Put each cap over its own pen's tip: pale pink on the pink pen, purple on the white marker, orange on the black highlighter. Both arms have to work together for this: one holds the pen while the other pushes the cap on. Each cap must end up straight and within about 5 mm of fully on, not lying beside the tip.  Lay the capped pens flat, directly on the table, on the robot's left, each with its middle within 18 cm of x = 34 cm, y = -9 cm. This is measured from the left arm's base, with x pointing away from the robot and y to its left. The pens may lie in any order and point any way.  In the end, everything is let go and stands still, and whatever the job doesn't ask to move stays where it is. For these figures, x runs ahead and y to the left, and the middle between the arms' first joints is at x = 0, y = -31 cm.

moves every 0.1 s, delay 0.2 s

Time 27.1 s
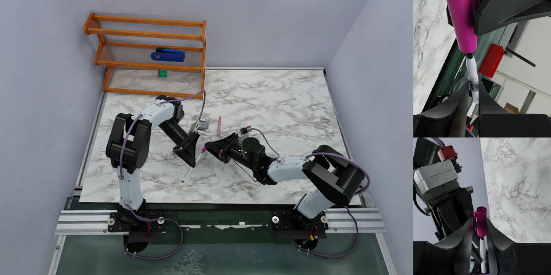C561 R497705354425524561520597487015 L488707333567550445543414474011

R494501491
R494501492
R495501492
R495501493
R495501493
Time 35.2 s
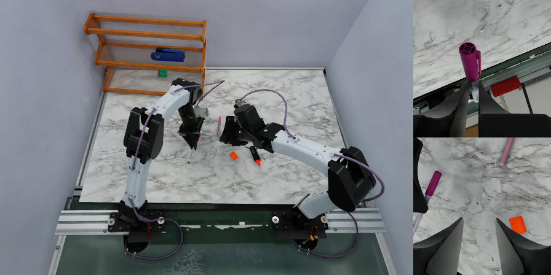C561 R518711366460577550592531526039 L486718359520592467595474483011

R541526507483474465500 L498534535516481520490
R542525506482473467500 L499537531514484516490
R542524504479472469500 L501538524510489510490
R543522503477471471500 L501538517507492507490
R542520501475471474500 L500534511504495504490
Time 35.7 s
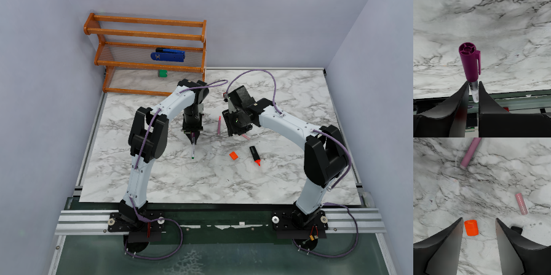C561 R528718376479592533587502549039 L485725368503599485600496499011

R541518499474472477500 L500530507503497503490
R537515492476476481500 L501525506502498502490
R531512487478481485500 L501522505502498502490
R524507481483487489500 L501520505
R517504481486492492500 L500519504
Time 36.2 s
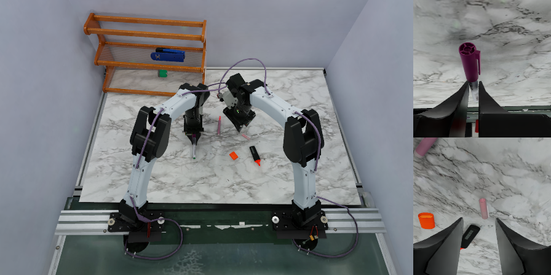C561 R537723383494599512569495573039 L486730370502599487600498502011

R514503482489496494500 L500518503
R511503485490499495500 L500517502
R510504486491500496500 L500517502
R510504487491500496500 L500515501
R509504487492500496500 L500510501
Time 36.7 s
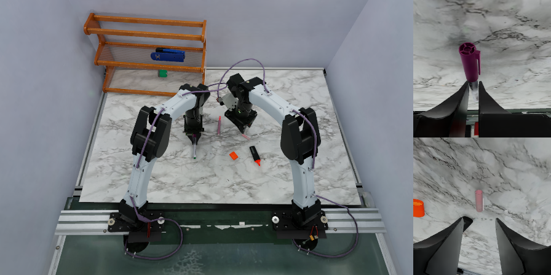C561 R540723382497600506563497577039 L486733370501599488600499503011

R507503489494501497500 L500503502
R504501492496501498500 L500499502
R502499495 L500498502
R501499498 L500498502
L500498502
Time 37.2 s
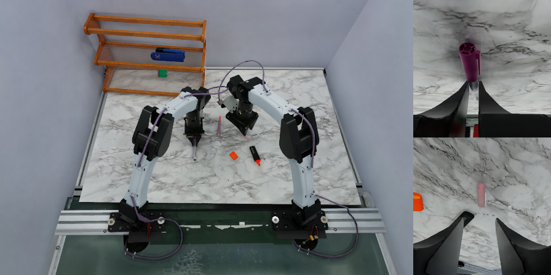C561 R542724379500600500563500577039 L485735370500599487600500504011

L500498502
L500498502
L500498502
L500498502
L500498501
L501498502
R500505501 L500499501501500500525
R500509502 L500498501501500500525
R501518502 L500499501500500500522
R501528502 L500498499
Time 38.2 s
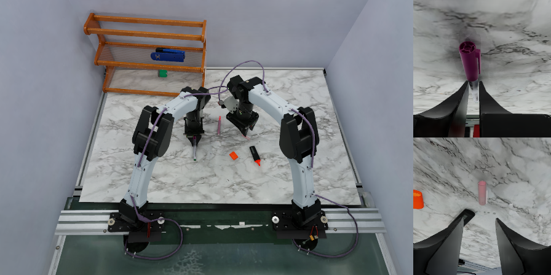C561 R542724379500600500563500577039 L485736371500599489600500504034

R501534500 L501495498
R501535499 L500492498
R500528500 L501483499
R500520501 L500475499499500500500
R500514501 L502468501503501499500
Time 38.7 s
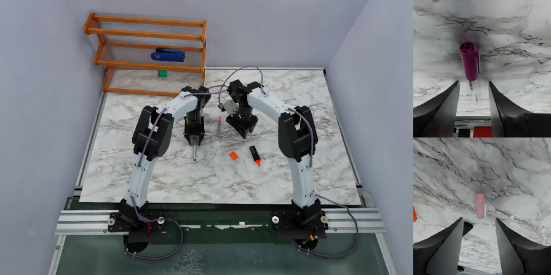C561 R542732379501600499564500577039 L486735372500599489600500504034

R500512499 L503466502506502500500
R501512498 L506468505512504500500
R502511496 L510468511519505499500
R502510496 L513472514522506499500
R502509495 L512478516522506499500
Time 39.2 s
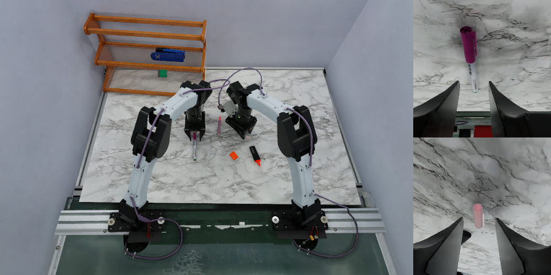C561 R542734381499600501564499577039 L488725374500600500600500500034

R502509496 L510486516519505499500
R502508496 L507492515517504499500
R501505498 L505493513514503499500
L506491513514504499500
L508488513514504499500
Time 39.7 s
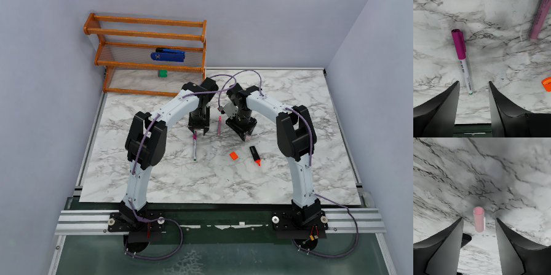C561 R542736379500600500564500577039 L491721377501598518600500496034

L506490510511504499500
L506490509511504499500
L505491510511504500500
L503492507509504500500
L503492506507504500500
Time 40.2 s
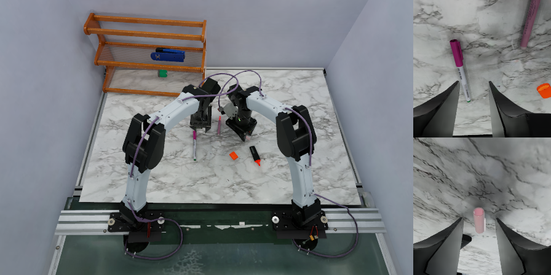C561 R542736379500600500564500577039 L492720380502596528600499495034

L502493505505503499500
L501494504504503500500
L500494503503503500500
L500494502503503500500
L500495502503503500500
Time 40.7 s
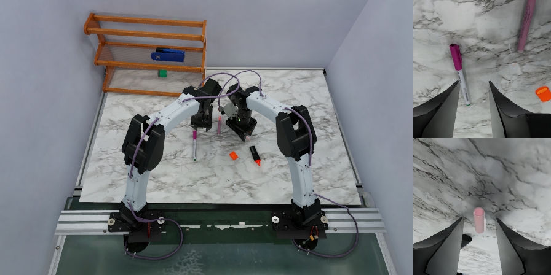C561 R542736379500600500564500577039 L493719381502595531600500494034

L501496501502502500500
L501498501
hold
hold
hold
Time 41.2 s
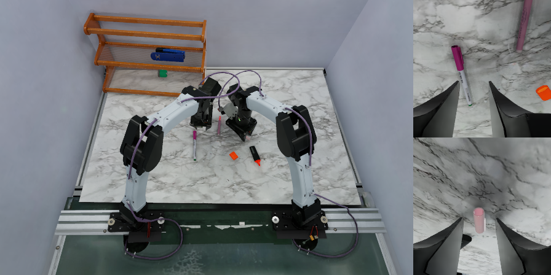C561 R542736379500600500564500577039 L493717382503594534600500491034

hold
R500500500500500500461 L499501501
R500500500500500500461 L497500501
R499500499499500500474 L493499503
R499500498499500500489 L490498504
R499498498499500500489 L485496506
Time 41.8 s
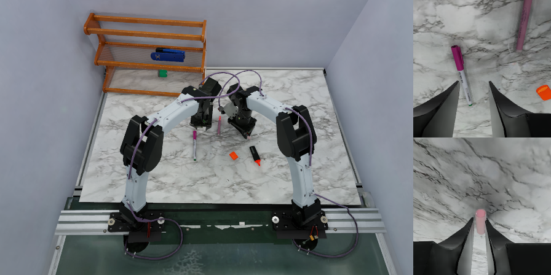C561 R542736380501600501564499577011 L493717382503594534600500491034

R499497498499500500489 L481495507
R499488498 L476493509
R499479498 L475491509
R499466498500499501490 L478490508
R499452500 L482492507
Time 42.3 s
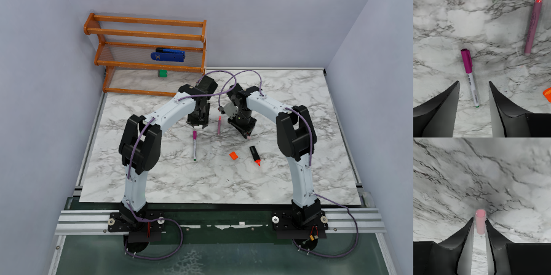C561 R542736380500600500564500577011 L488716385502594535600501491034

R498449501506493503490 L489494506
R497448500510488505490 L494494506
R497455498516480508490 L503495508
R496462497520474509490 L508499508
R492470499524470509490 L514506507
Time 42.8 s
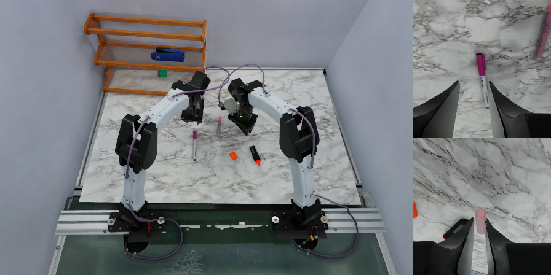C561 R543725379497600503559500581011 L484714387502593536600501490034

R485474506528468510490 L520515505496499499500
R481475511531467510490 L525520503495499500500
R481474514533467510490 L529520502495499500500
R480471516534467509490 L530517503496498500500
R480469517536467508490 L528516504497496500500
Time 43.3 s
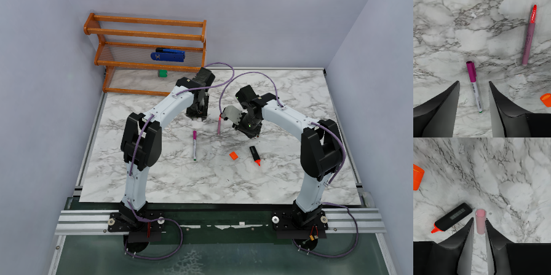C561 R544722373483596523526482595011 L493715391505593537599500487034

R479468517537468507490 L526517504496495500500
R478467515538469506490 L525518503496495501500
R478466515539470505490 L524518503496496501500
R477464515540470504490 L523518502496496501500
R478462515541472503490 L519517501496496501500
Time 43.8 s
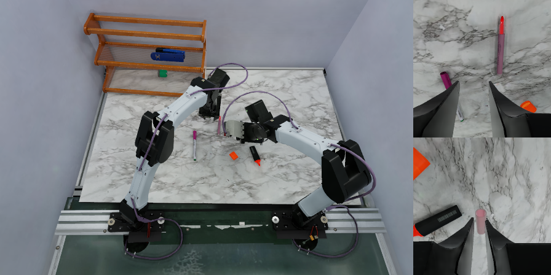C561 R542720371468585542498455589011 L504717394506593537599499487034

R478460515542473502490 L517516501496496501500
R478459514542475502490 L513516500496496502500
R478458513542476502490 L510515500496496502500
R480458513537480502490 L507515498496496502500
R481459513532484503490 L504515497496496502500
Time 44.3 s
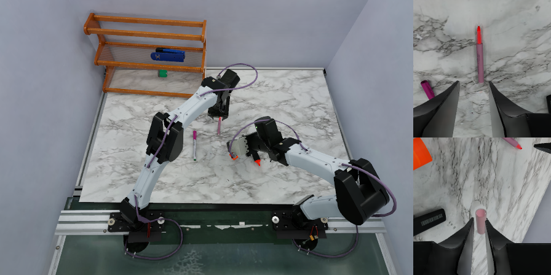C561 R540718371452566558471426561011 L512719395507593537599498487034

R483460514524490504490 L500514497496496502500
R485464513518494504490 L499512498496496502500
R488468511513497504490 L498512498496496502500
R490472508511498504490 L498512498497496501500
R491474507509498504490 L498513498497497501500
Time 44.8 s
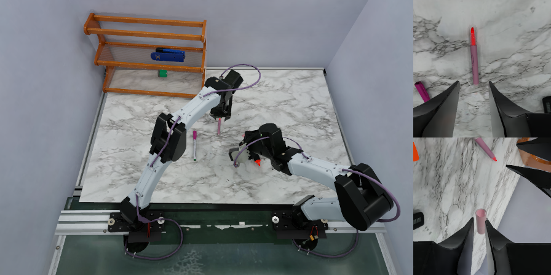C561 R538714373446556562465417545011 L514719395506593536599498488034

R492475506509498504490 L498512497497497501500
R493478506507499504490 L498511498497498502500
R494483505505499503490 L498509498497499502500
R496490503503500502490 L498504499
R498494503 L500496501
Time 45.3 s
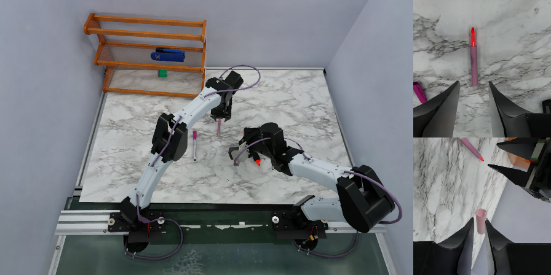C561 R536710374444551565467414539011 L513724394503594533600500491034

R499495503 L501491503
R500496503 L502491503503500498500
R500498502 L501493502
L500494502
R501502500 L500494501
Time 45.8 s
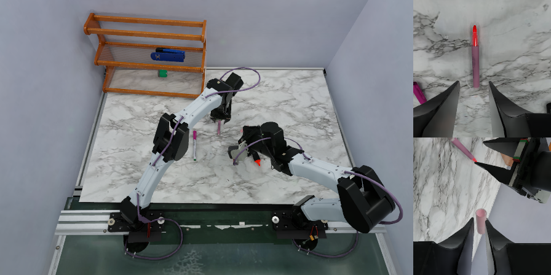C561 R535708375443549566468413537011 L513724394502595532600501491034

R501502500 L500494501
R501502500 L500493501
R501502500 L501492502
R501502500 L501494502
R501502500 L500498500
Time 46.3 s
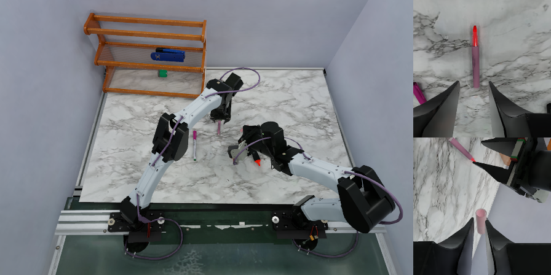C561 R535708375443549566468413537011 L513723394503594534600500491034

R501502500
R501502500 L499502499
R501502500
R501502500
R501502500
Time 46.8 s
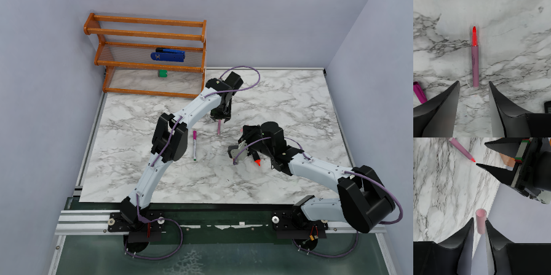C561 R535708375443549566468413537011 L513723394503594534600500491034

R501502500 L500505501
L500509502
L500516504
L500521505
L500523506
L501518505
L502517505
L501517505
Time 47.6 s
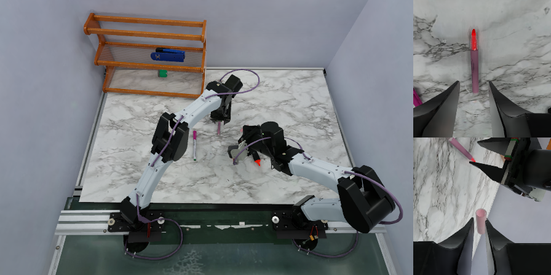C561 R535708375443549566468413537011 L513727395504594534600499491034

L500519504
L499521503
L498523502
L498524502497501502500
L498522502497501502500
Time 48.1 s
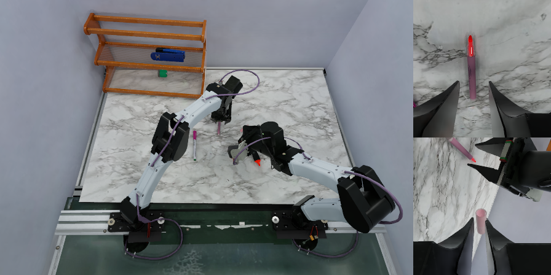C561 R535708375443549566468413537011 L514729396505593536600498491034

L498522501497500502500
L498522501497501502500
L497522501497501502500
L497522500497500502500
L496522500496500502500
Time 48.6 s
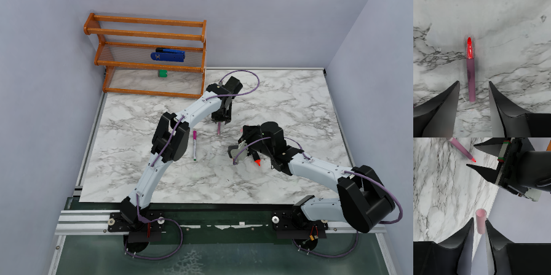C561 R535708375443549566468413537011 L514729396505593537600498491034

L496521500496500502500
L497520500497501502500
L497518500497501502500
L497514500
L498508500
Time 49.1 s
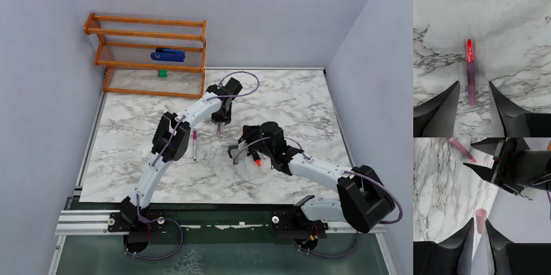C561 R535708375443549566468413537011 L514733396504593535600499491034

L499502500
hold
hold
L500500500500500500465
L500500500500499500465
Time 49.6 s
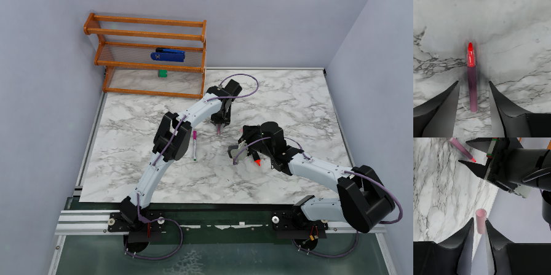C561 R535708375443549566468413537011 L514734396504594534600500490034

L500501499500499500478
L500500498500500500490
L500500498499499500490
L500501499500499500490
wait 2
L500500498
L500499498
R497499501501499501490 L500492497
R494498502 L500485496
R486495505504499504490 L496473491499502499490
R479490508507498507490 L492460486498504497490
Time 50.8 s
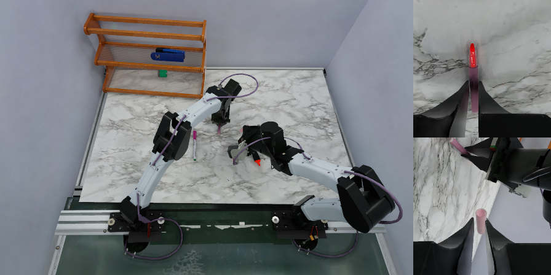C561 R535709375443549565468413538011 L513734397504594534600499490011

R470483511511497510490 L485452478497509494490
R466478514514497513490 L479443474497514489490
R471476513513498512490 L482445482499513488490
R471473513514498513490 L485446486501516485490
R470469514515499514490 L487453485501518484490
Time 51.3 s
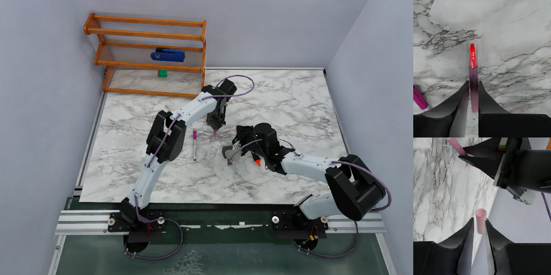C561 R526711377438543565471410532011 L506727388508596525599495485011

R471469514515499514490 L488464480499519486490
R468468515515498515490 L486460479499520484490
R468463516517498516490 L486456480500521482490
R470462516516498515490 L487458480500520483490
R469462514516498515490 L485456477500521483490
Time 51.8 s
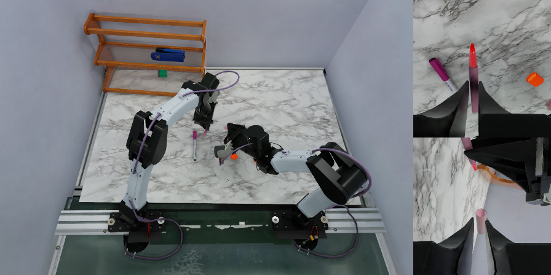C561 R517709380433531567479405523012 L498718381525595517594481471011

R470463512516498515490 L485457474499522483490
R472465511515499515490 L486463471497521485490
R475468508513499513490 L486464472497520486490
R480469505511499512490 L489467474497518487490
R483469504511500511490 L491470474498517487490
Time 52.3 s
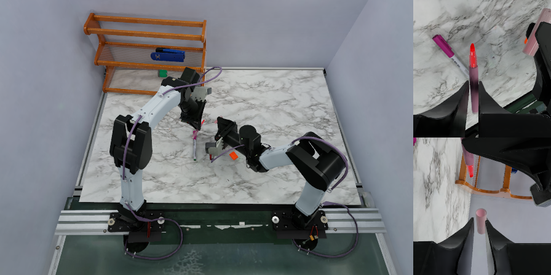C561 R507706384428516568489401511012 L489709376542591508583466456011

R486472503509500510490 L493471476498515488490
R488477502508500508490 L495472479499513489490
R491479502506500507490 L499475483500510491490
R491479501506500507490 L500475486501509491490
R490480500506500506490 L501473489501509491490
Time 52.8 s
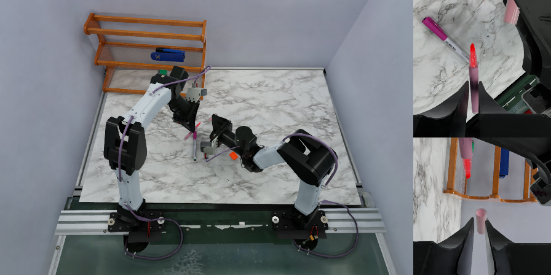C561 R503702385427508568495400505012 L485705371549587498574457449011

R488482499506500506490 L500471489501509490490
R489483499505500506490 L500471491501508491490
R491483499505500506490 L504474495502507491490
R493483499505500505490 L508476498502506492490
R494483499504500505490 L509479499502505493490
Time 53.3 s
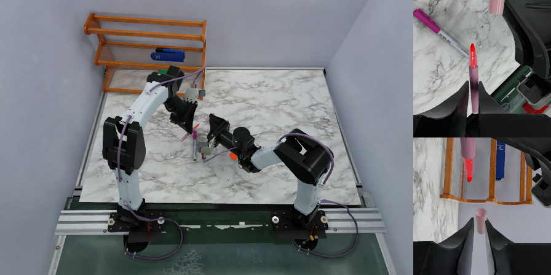C561 R500702385427505568496400503012 L484702368553585493569453445011

R495483500504500505490 L508482499502504494490
R495483500504500505490 L507486498501503495490
R496484501504501505490 L506488497500503495490
R496484501504501505490 L506488497500503495490
R496485501504500504490 L506488497500503495490
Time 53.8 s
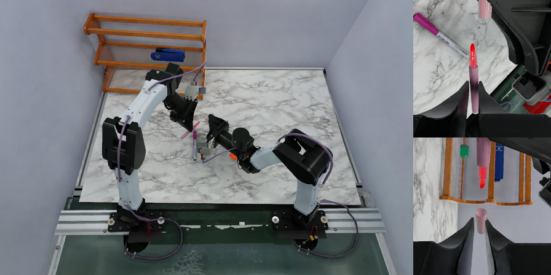C561 R500701384427504568497400503012 L484700369554584494568453444011

R498491500502500502490 L506490498501503496490
R500496500 L504493498501502497490
L502497498
L501498499
hold
